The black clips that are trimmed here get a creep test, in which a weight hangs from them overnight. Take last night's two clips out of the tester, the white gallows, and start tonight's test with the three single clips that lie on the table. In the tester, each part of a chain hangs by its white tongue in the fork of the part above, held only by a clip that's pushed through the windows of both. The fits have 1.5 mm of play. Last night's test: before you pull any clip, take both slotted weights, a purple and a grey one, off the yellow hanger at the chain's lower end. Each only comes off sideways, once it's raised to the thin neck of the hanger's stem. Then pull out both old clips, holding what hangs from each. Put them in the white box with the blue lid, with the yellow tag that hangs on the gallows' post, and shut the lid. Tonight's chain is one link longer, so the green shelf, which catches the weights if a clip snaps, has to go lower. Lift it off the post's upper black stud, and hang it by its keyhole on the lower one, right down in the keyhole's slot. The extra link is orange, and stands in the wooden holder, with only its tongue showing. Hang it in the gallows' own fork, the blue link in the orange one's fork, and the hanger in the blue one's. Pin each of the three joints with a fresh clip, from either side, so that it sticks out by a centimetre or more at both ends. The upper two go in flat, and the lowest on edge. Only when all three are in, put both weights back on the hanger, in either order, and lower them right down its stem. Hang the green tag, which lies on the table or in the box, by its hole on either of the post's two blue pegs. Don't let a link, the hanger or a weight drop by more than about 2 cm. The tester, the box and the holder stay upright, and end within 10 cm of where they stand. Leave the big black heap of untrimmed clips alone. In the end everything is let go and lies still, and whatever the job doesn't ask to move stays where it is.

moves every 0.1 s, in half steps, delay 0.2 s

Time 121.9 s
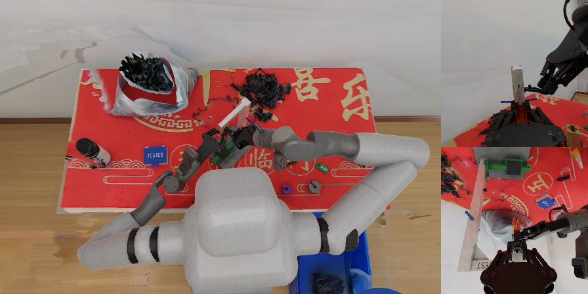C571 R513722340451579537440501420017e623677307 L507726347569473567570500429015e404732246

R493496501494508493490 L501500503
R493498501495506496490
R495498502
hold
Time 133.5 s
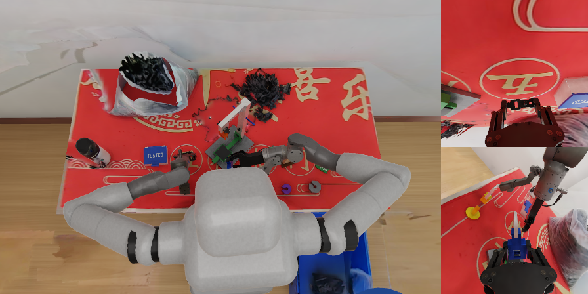C571 R508770329406533495472430566032e626704297 L464794344497587549400500494051e397716275

R489478528464546526490 L503514499
R487478527465548527490 L504510500
R487478527465548527490 L504506501
R486476524465546527490
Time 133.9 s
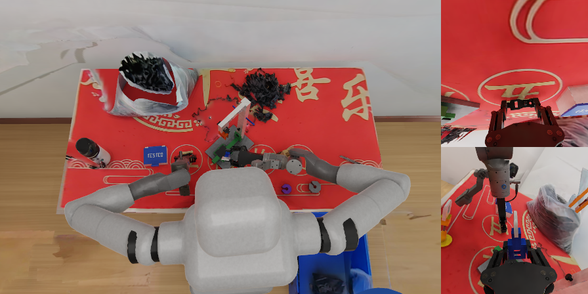C571 R506766337404517524513449585032e627708291 L464797344497587549400500495051e397717275

R487476527465548527490e491540475
R485474526465548529490e484546476
R488476519470540527490 Le499492508
R488480514476530523490 Le498492510
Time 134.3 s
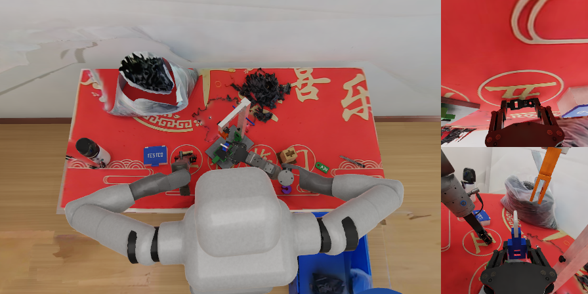C571 R504761345417509555552476582032e626714288 L464798344497587549400500495051e397717275

R491486512483520515490
R491488507490512509490
R496492505494506504490
R496494500
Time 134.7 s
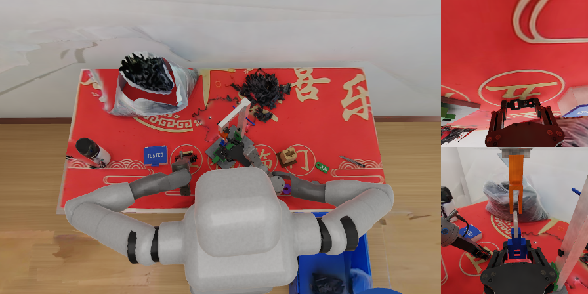C571 R503759348429509569570497572032e622720286 L465798344497587550400500495051e397717276

R498494499
R498494499
R500496500
hold
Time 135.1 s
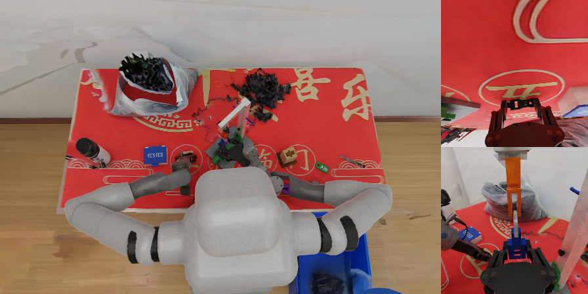C571 R502758348430510570571499571032e622721286 L465798344497587550400500495051e397717276

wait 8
L501500498500500500516
L501500498500500500516
L500500500500500500514
L497496503
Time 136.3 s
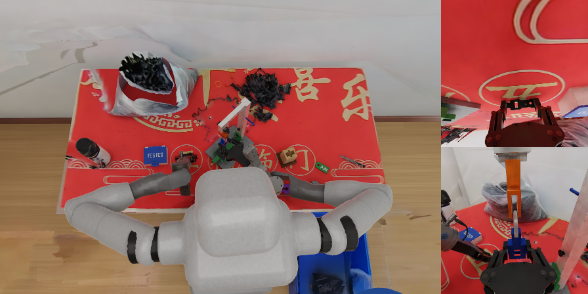C571 R503758348430510570571499571032e622721286 L465798344498587549400500495057e397717276

L497496503
L497496503
L497496503
L497496503
L497496503
L498480499
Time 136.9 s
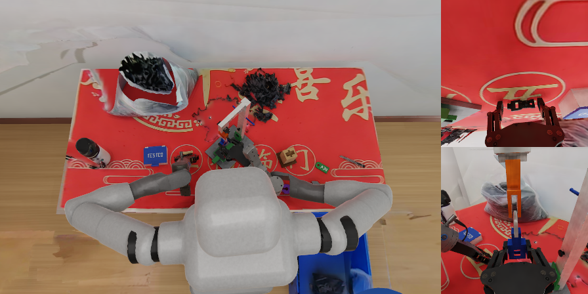C571 R503758348430510570571499571032e622721286 L465798343498587549400500495065e397716276

L501462496
L504446495
L503440493
L501462496497492492500
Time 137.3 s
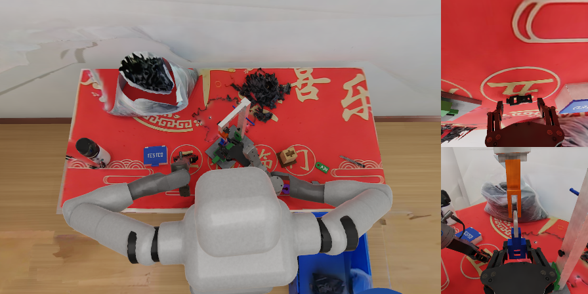C571 R503758348430510570571499571032e622721286 L464794342497587548400500494065e396715276

L502484501489482485500
L495494507478470478500
L488496513472462474500
L485492520471458471500
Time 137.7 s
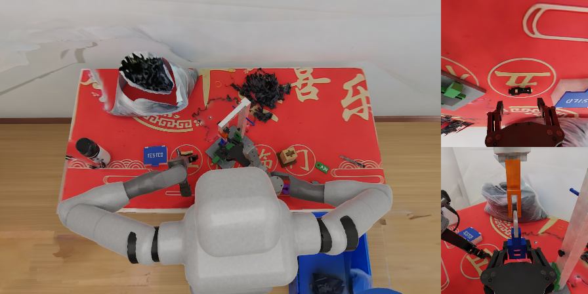C571 R503758348430510570571499571032e622721286 L465789339500591541401507485065e395713275

L483492521469456470500
L484494524468456468500
L483494526470456468500e496484509
L483496526468454468500e496484509
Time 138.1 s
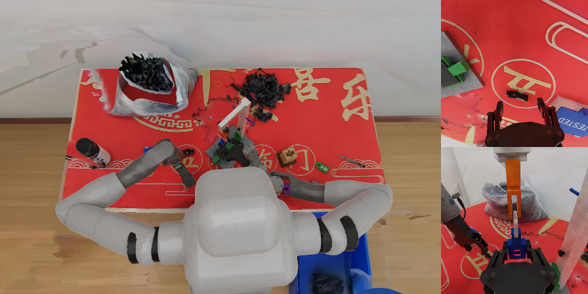C571 R503758348430510570571499571032e622721286 L464789340513598518414520453065e394711276

L481498525467454469500
L481500520470456468500
L483500515470456467500
L479504509468454466500
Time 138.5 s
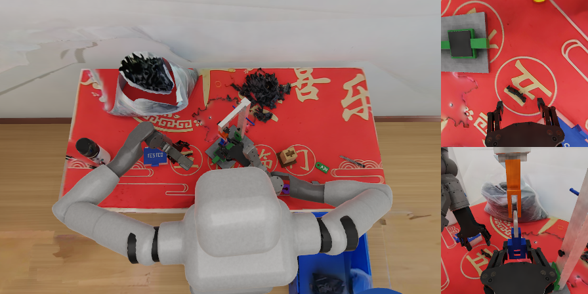C571 R503758348430510570571499571032e622721286 L462788343535594500440522423065e394709277

L475504507468454466500
L478502506471454465500
L480502507474454464500e492496482
L483504504480462470500e493496484
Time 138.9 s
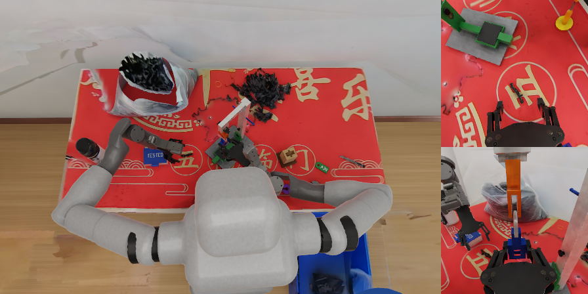C571 R503758348430510570571499571032e622721286 L460788344560580495474513404065e394711274

L487510501482470480500
L498506499488480487500
L497506501493486491500
L497502501498494495500
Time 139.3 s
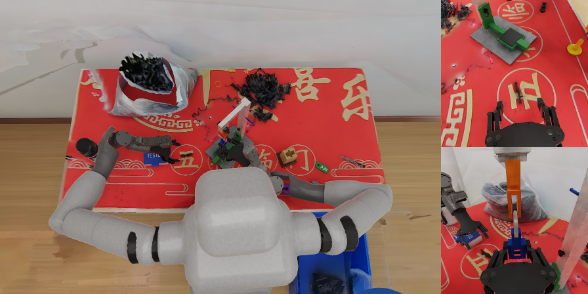C571 R503758348430510570571499571032e622721286 L458788344575566501500501400065e393711271

L497502503
hold
hold
hold
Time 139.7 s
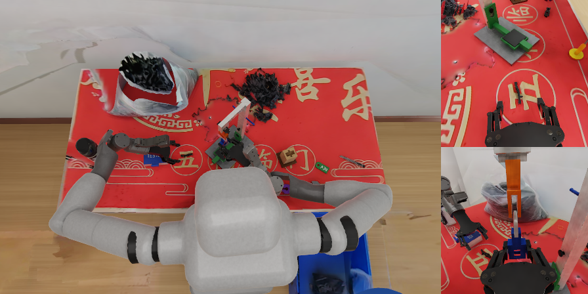C571 R503758348430510570571499571032e622721286 L458788344577564503505499400065e392711270

hold
hold
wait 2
L500500500500500500466
L500500500500500500466
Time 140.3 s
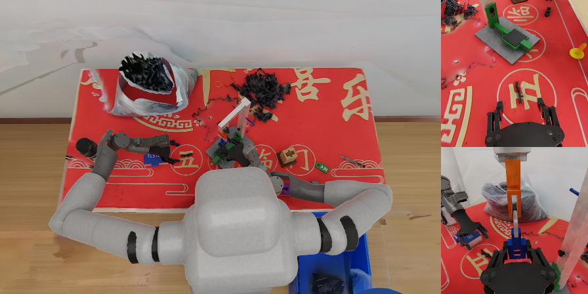C571 R503758348430510570571499571032e622721286 L458788344577564503505499400065e393711270

L500500500500500500477
L500500500500500500494
hold
hold
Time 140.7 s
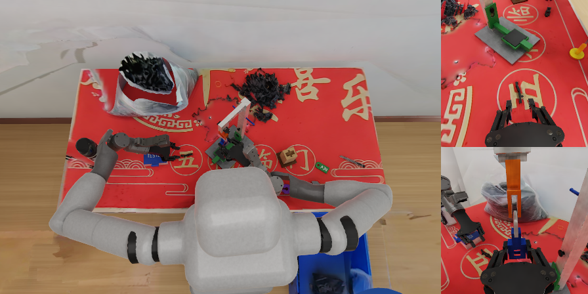C571 R503758348430510570571499571032e622721286 L458788344577564503505499400032e393711271

hold
L506516500
L513530501
L518536499
L516538498
L512530498
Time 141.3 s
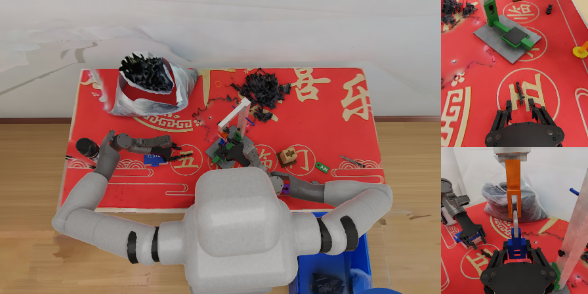C571 R503758348430510570571499571032e622721286 L459792345577564503505500400032e394713271

L510522497
L507514499
L505512498
L503508499
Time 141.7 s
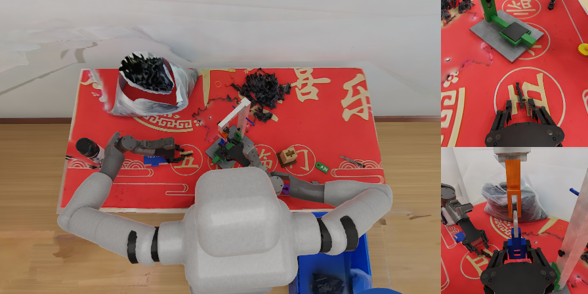C571 R503758348430510570571499571032e622721286 L462797345577564503505500400032e396716273

L501504498
hold
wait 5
L501502498499500502469
L501502498499500502469
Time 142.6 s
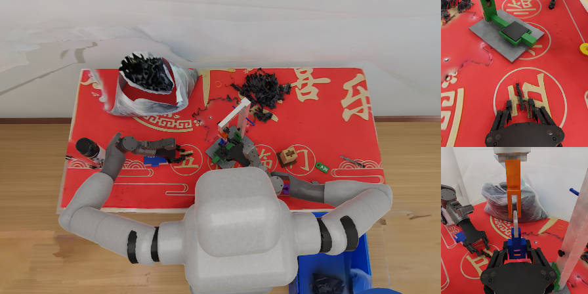C571 R503758348430510570571499571032e622721286 L462798345577563503505500400032e396716273

L499500497500500500481
L498500499500500500491
L498500499500500500491
L500500500500500500491
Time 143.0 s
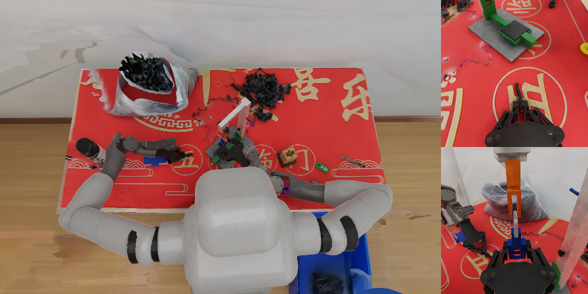C571 R503758348430510570571499571032e622721286 L462798345577564504505500400010e396716273

L500500500
L500498500
L498498499
L498500499
L500482500
L500464500
L502450501494496498491
L506448502488492493491
L519436497472484484491
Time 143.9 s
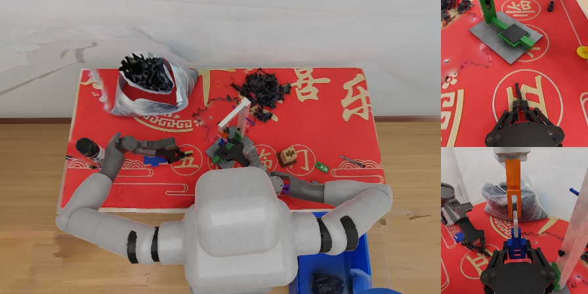C571 R503758348430510570571499571032e622721286 L463794344577564503506498400010e395715272

L532426491459476479491
L541420489453474477491
L549420485450474474491
L552422484448476473491
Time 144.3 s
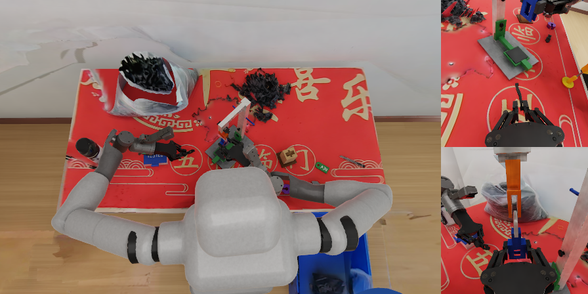C571 R503758348430510570571499571032e622721286 L468781342584554500518472406010e393712271

L549424485448478475491
L548422489448478473491
L545422490448478473491
L543424489446482474491
